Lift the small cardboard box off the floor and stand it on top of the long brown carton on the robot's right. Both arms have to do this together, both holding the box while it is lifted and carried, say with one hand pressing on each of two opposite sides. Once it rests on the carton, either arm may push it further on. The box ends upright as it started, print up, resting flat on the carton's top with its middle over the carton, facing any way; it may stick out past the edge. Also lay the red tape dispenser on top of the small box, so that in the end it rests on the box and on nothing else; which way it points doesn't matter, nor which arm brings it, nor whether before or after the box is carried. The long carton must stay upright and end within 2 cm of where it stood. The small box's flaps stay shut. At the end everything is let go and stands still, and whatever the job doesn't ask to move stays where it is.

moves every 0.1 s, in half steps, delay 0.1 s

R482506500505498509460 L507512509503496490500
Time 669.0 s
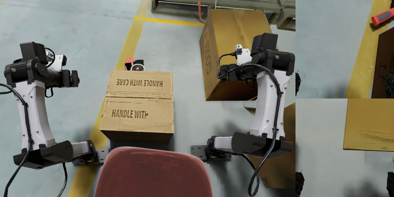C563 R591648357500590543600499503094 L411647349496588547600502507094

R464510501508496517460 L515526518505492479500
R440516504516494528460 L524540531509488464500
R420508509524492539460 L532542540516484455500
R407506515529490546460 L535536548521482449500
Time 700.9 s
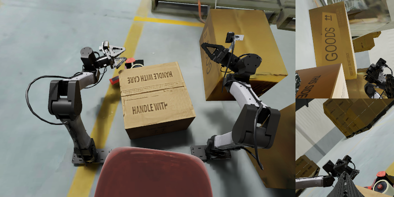C563 R558627384418484554531567567000 L469662404590502544512403480095

R460538441531512492500 L443524439511498505500
R467524450529510492500 L451514452511498505500
R476526457529512488500 L458516447508500503500
R484534460528512486500 L467520436506502503500
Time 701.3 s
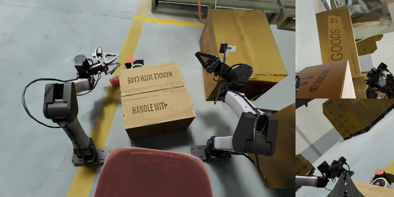C563 R553634378419482557535563569000 L460668398588502548514403479095

R482554458524510485500 L465530422505502503500
R485542466522508485500 L471520437505502503500
R486540470522504483500 L481520436502504502500
R490544471520504481500 L492526426500508500500
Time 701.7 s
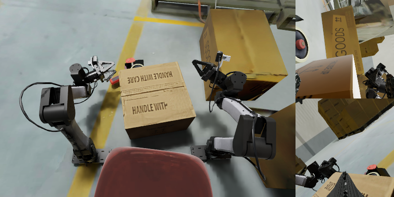C563 R552644375421485560541559569000 L455674390586503551515403481095

R490560469516502482500 L494538412494508499500
R488550471514500484500 L494526428496508499500
R490552475512496484500 L502522427494510497500
R491562477510494483500 L509522422493512495500
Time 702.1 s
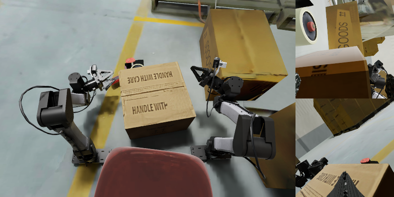C563 R552652373421489561546555569000 L453681380586505550514402486095

R490580475505492481500 L514532409487514494500
R492568473506492483500 L512522426487512494500
R494562469506488483500 L516518425485514494500
R495564466506484483500 L521518418483514492500
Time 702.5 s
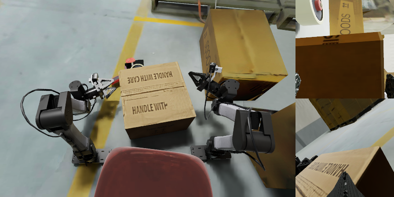C563 R551663373421495561549555568000 L454686370588506547511401492095

R497578464502482484500 L525528406478516489500
R497566466502484488500 L522524422481516491500
R495556462503482490500 L524518426481516491500
R496546460507482491500 L525512430483518490500
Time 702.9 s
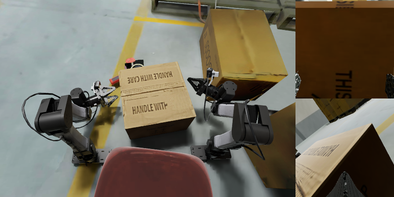C563 R552674371418502557548557567000 L457690359590507544508400500095

R496544460505482491500 L526514426481518491500
R494542460505482491500 L523512432483516490500
R493528463507484493500 L521506445487514492500
R493526465505484495500 L519504451487514494500
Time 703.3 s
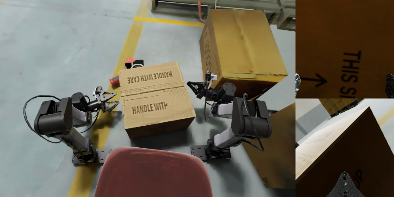C563 R552680369416505553546557568000 L459693352591507541505400507095

R495526464504486497500 L518502455489514493500
R495522466504486497500 L518502455487514494500
R495518466506486497500 L518508453485514494500
R495516466506486497500 L518508455485514494500
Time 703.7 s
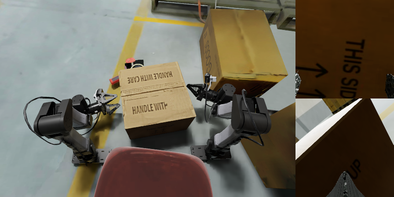C563 R552683368414506551544558568000 L460693348592507539504400509095

R495516466506488497500 L518510455485514492500
R495518466506488497500 L518512455481514493500
R494514469506488497500 L515510462485512494500
R494508471506490497500 L512508468487512494500
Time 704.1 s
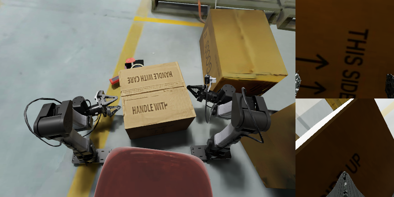C563 R553685367413507549543559568000 L461693346593507537503401511095

R494504473508490497500 L512508470487510494500
R494504473506492497500 L510506472487510496500
R494504475506492497500 L511508474489510495500
R494504475506492499500 L511508474489510495500
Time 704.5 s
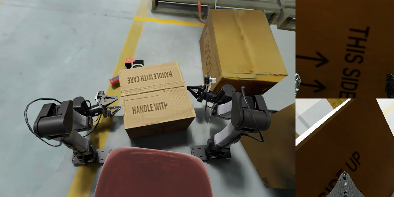C563 R553686366412507548543558569000 L461693345593506536502401512095

R495500478504494499500 L509508477489508495500
R496496486506494499500 L506506483492506497500
R497496494 L503504492494504499500
R500496498 L502502498
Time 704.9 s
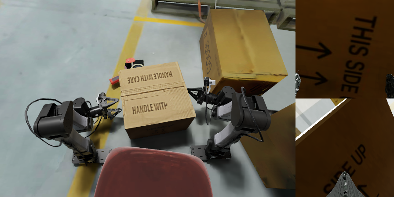C563 R552687363411507545540558571000 L462694342594506533501401515095

hold
hold
L499496504
L499496504
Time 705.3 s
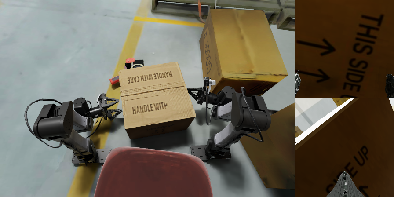C563 R552686363411506545540556573000 L463694341595507532501402518095

L499496504
L499496504
L499498504
L499498504
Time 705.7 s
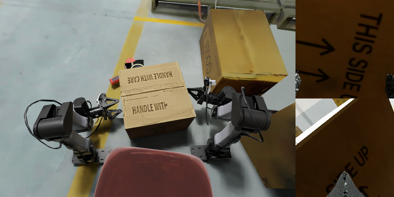C563 R552686363411506545540556573000 L463694341595507532501402517095

L499498504
R494500499 L505498505
R488500498502498502500 L511498505
R483498494504496501500 L517500504502502500500
R479498495504494501500 L517500508
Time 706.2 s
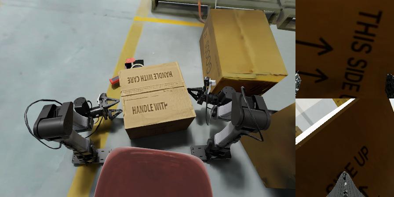C563 R552686363411506545540555573000 L464693341595506530501401516095

R475494493504494501500 L514504512
R473494494 L514502514500494500500
R475496495 L512502516500492500500
R477498497 L512500516500492500500
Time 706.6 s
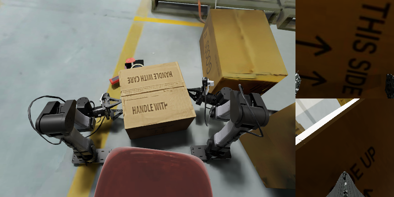C563 R549686362409504541537552576000 L467694341596506527502401516095

R482498500 L510500515500492500500
R482498500 L510500515500492500500
R483498496496500503500 L511500509500496500500
R483498492494496503500 L512500502500498500500
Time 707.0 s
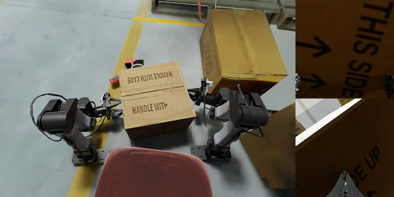C563 R548686361409504542538552577000 L468694341596505527501401516094

R482498488494494503500 L516500498498502500500
R482498486494490503500 L517500494498504500500
R480498487496490503500 L519500493
R480498487496490503500 L519500493498504500500
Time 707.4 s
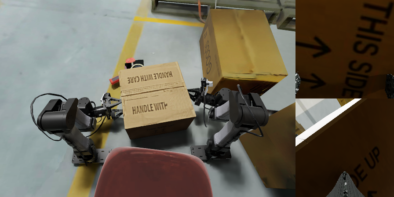C563 R548686361409504542538553576000 L468694341596505526501401516094

R480498487496490503500 L519500493
R480498487496490503500 L519500493
R480498487496490503500 L519500493
R480498487496490503500 L519500493
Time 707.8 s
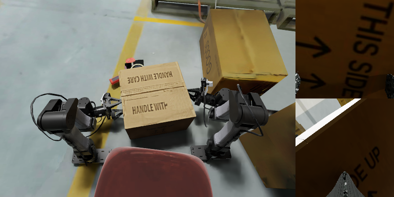C563 R548686361409504542537553576000 L468694341596505527501401516094

R482498486498492500500 L519500493
R482498486498492500500 L519500493
R484498486498492500500 L519500493
R484498486498492500500 L519500493
R484498486498492500500 L519500493
R484498486498492500500 L519500493
R484498486498492500500 L519500493
R484498486498492500500 L519500493
R484498486498492500500 L519500493
R484498486498492500500 L519500493
R476498471500482500500 L515498492502506500500
R468496458502474500500 L511494492504506499500
R460494445502466502500 L515492490506510499500
R454492432504458501500 L518488487510512501500
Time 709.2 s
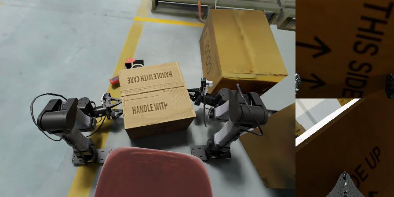C563 R548686361409504542537554576000 L468694341596505527501401516094

R454488432508458499500 L518486487512512500500
R454484434512458498500 L518482487514512500500
R457474435514458496500 L519472489516514500500
R457462437516458496500 L519464489516514500500
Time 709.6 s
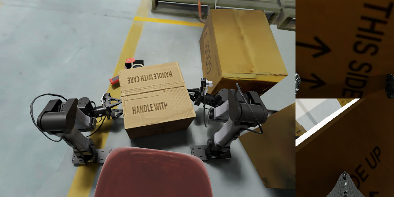C563 R548686361409503542536554576000 L468694341596506527501401516094

R455452438516458496500 L519452489518514500500
R455442440518458496500 L519444493518514500500
R456434442522458495500 L518436498524514499500
R456428444525458494500 L519432503526514500500
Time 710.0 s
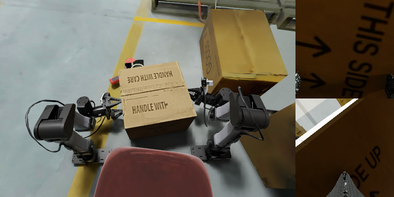C563 R548684361409504542537557574000 L468691340596506526502402518094

R456434448528458496500 L517436508530512500500
R455442450528458496500 L518442512530510500500
R455454452526458496500 L516456516528510500500
R454458456526458496500 L517464520526510500500
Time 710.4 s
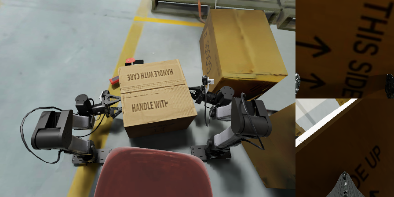C563 R548681361410504543537557574000 L468688341596506526502401517094

R454458458527458494500 L517464522526508500500
R454458458527458494500 L517466522526508500500
R454458458527458494500 L517464522526508500500
R452458460528460496500 L519462522528510500500
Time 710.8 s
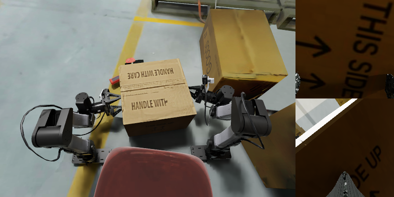C563 R548681362410504543537557573000 L468687344596506527502402517094

R452462458528460496500 L519462520531510502500
R452466458528460496500 L520464515531510502500
R453472452528460496500 L521472505532512500500
R452476448529460494500 L524478497534514499500
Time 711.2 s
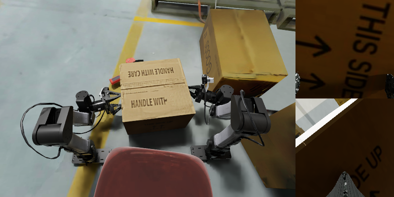C563 R548682364410504543537558573000 L467688347595507529502402518094

R452482446531460494500 L523484491534516499500
R454484444532460496500 L524486487536516499500
R452490444532460496500 L524488485534518499500
R454490444530460496500 L524490485534518499500
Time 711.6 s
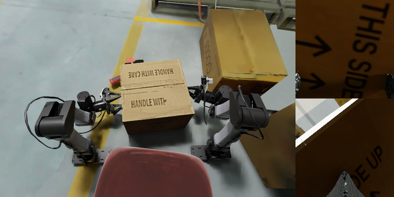C563 R548685364410504543537557573000 L467691348595507529502402518094

R454480444527460494500 L524480483532518500500
R454476446525460494500 L524478483528516498500
R459484451516466498500 L522484483518514500500
R461492455508470499500 L520494485510510499500
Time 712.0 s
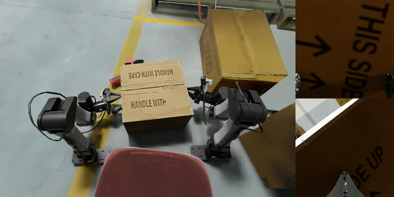C563 R548686364409503542537556574000 L467693348595507529502401517094

R461492455508470499500 L520492483510510499500
R466494462506474497500 L516494486508508499500
R471496468504478497500 L514496488506506499500
R474498471502480498500 L513498490504506499500
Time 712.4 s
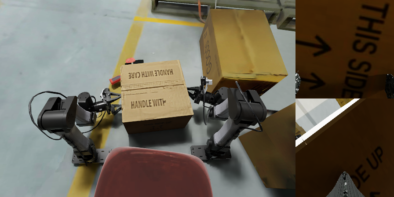C563 R548686364409503542537555575000 L467693348595507530502401517094

R477498477502484498500 L513500490504504499500
R479500479500484498500 L511500492
R479498481502486498500 L511500492
R482496484502488498500 L511498494
R482494484504488497500 L511496494506504499500
R482492484504488497500 L511494494508504499500
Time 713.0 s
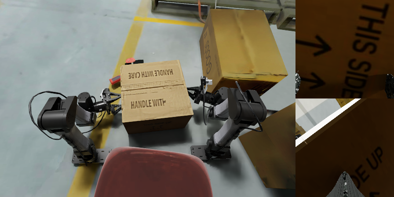C563 R548686364409503542537554575000 L467693348595507530502401517094

R482494484504488497500 L511494494508504499500
R482494484504488497500 L511494494508504499500
R482494484502488500500 L511494494508504501500
R482494484502488500500 L511494494508504501500
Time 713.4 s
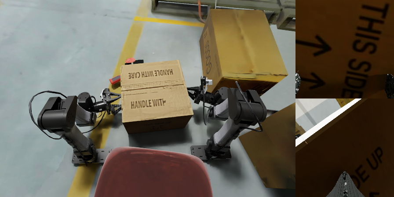C563 R548686364409503542537554576000 L467693348595507530502401517094

R482494484502488500500 L511494494508504501500
R482492484504488497500 L511494494508504501500
R482494484502488498500 L511494494508504501500
R482494484502488500500 L511494494508504501500
R482494484502488500500 L511494494508504501500
R482494484502488500500 L511494494508504501500
R482492484502488500500 L511494494508504501500
R482494484502488500500 L511494494508504501500
R482492484502488500500 L511494494508504501500
R479488479508484499500 L516488486510510499500
R478482475514482498500 L521482479512516498500
R479480477516484496500 L522480481514516498500
R479478477516484496500 L520478481516516500500
R479480477516484496500 L520478481514516500500
R481480476516484498500 L520478481514516500500
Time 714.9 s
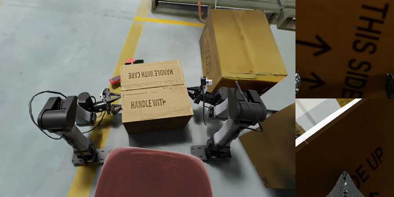C563 R548686364409503542537553576000 L467693348595507530502401517094

R479480477516484498500 L520478481516516498500
R479480477516484498500 L520478481516518498500
R479480477516484496500 L520478481516518498500
R479480477516484496500 L520478481516518498500
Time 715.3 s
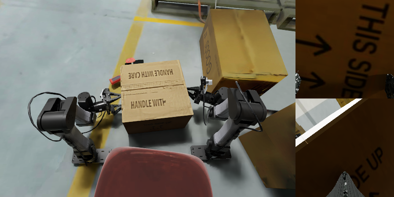C563 R548686364409503542537553576000 L467693348595508530503402517094

R479480477514484498500 L520480481516516498500
R479480477514484498500 L520480483516516498500
R479480477514484498500 L520480483516516498500
R479480477516484496500 L520480483516516498500
R479480477516484496500 L520480483516516498500
R479480477514484498500 L520480483516516498500
R479480477514484498500 L520480483516516498500
R479480477514484498500 L520480483516516498500
R479480477514484498500 L520480483516516498500
R479480477514484498500 L520480483516516498500
R481480476516484498500 L520480483516516498500
R479480477516484496500 L520480483516516498500
R479480477516484496500 L520480483516516498500
R479480477514484498500 L520480483516516498500
R479480477514484498500 L520480483516516498500
R466488456506472499500 L521484479510516497500
R451494436498462500500 L525488474503516495500
R446490429500458500500 L528484472505518495500
R443488423502454500500 L530478470508520497500
R445472423506454499500 L528466472510520497500
R445456425508454499500 L528452472512520496500
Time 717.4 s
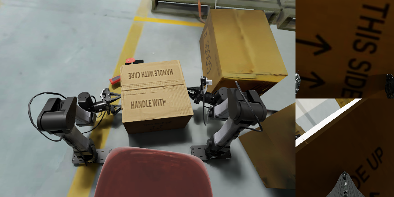C563 R548686364410503543538554575000 L467693348595508530502402518094

R445440425512454498500 L529436474516522496500
R446424429518454498500 L527424476520522495500
R446416431524456497500 L527416476524522497500
R446412433528456496500 L527410478528522498500
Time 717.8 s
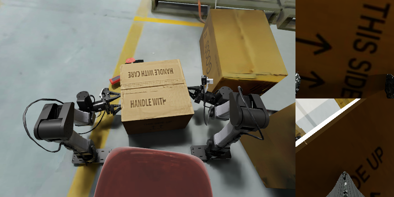C563 R547682363410503543537557573000 L467689347595508530502402521094

R449406436530456496500 L528406480530524498500
R449404438531456494500 L528404480530524498500
R449402438531458494500 L529404478530524498500
R451402438529458494500 L529404474528524498500
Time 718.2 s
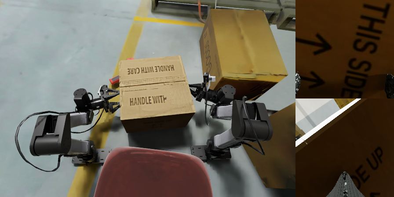C563 R547675363410501544537555575000 L467682347595508530502402519094

R453404438530460496500 L530404470528524498500
R455406438528462496500 L530404470526524498500
R455404438528462496500 L532402467526524496500
R457398437529464494500 L532400465526524496500
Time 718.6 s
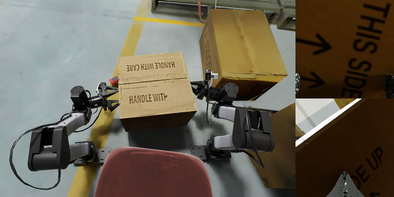C563 R547668362410500544537555575000 L467675346595507530502402518094

R459398437529464494500 L533398463528524496500
R461398435529466494500 L533396463528526498500
R463400435529466494500 L535398461528526498500
R464402432527468494500 L537398459528526498500
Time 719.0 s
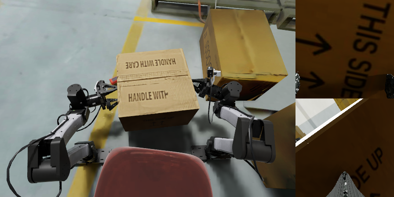C563 R547661361410498544536555576000 L467668345595507530501402518094

R466400432529468494500 L538400456530526498500
R468400430529468494500 L538400456530526496500
R468398430529468492500 L539398458530524496500
R468396428529470492500 L539398458532524498500
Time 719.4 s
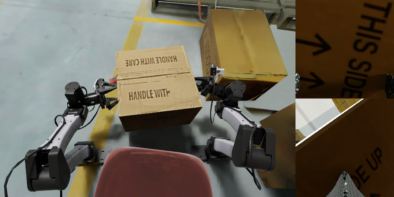C563 R548656360411496546536556575000 L468662343596507528501402519094

R469394424531470490500 L537394461532522498500
R469396424531470490500 L537394463534520497500
R469398424531470490500 L538398466532518496500
R469398424529470488500 L536400469532516496500
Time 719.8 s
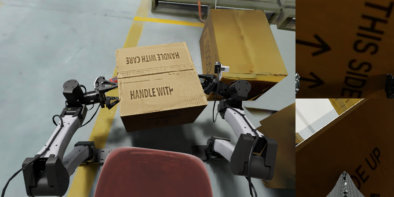C563 R550649360413495548537556574000 L470655340597506525501402519094

R471396421531470488500 L537400477530514496500
R471392419532470485500 L536396481532512496500
R473392419534470485500 L537398489530510496500
R471392419534470483500 L538402495527508494500
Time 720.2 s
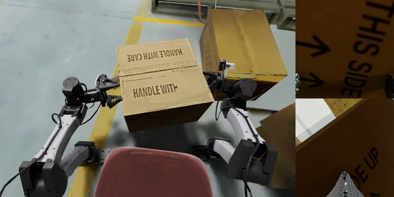C563 R553643360415494552539558571000 L473649339598505521501402519094

R473394423532470483500 L538404501527506494500
R476396427532472483500 L539406507525504494500
R478396428532472481500 L542406510525502494500
R478396432532474481500 L544404510525502492500
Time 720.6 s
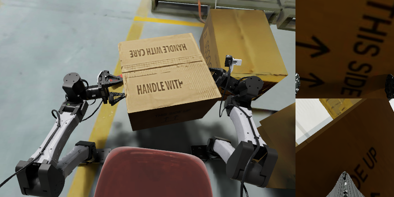C563 R557637361417493555540560569000 L477643339598505519501402519094

R479392436534476481500 L544402512527502492500
R479392438534476481500 L546402512527502492500
R480392442533478479500 L548402513527502492500
R480390442535480477500 L550400511527502490500
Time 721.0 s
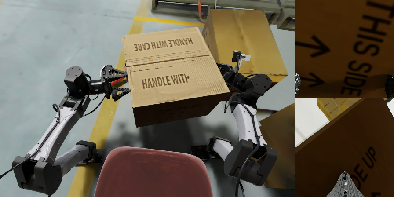C563 R562631363419491558540563566000 L482636341598505518502402519094

R480388442537482477500 L550398511529502490500
R482388444537484477500 L552398511529502488500
R482392446537484477500 L554400513527502488500
R483392448537486477500 L556400512527502488500
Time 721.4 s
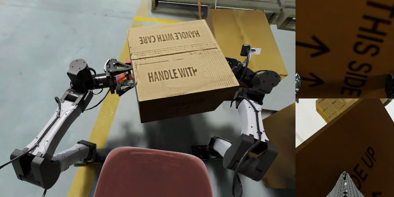C563 R568624365421490560541564565000 L488630344598505518502402518094

R481390450537488477500 L556400510529502488500
R481388450537490477500 L556400510528502486500
R479390450537492477500 L558402510528502486500
R481392452537494477500 L560402510528502486500
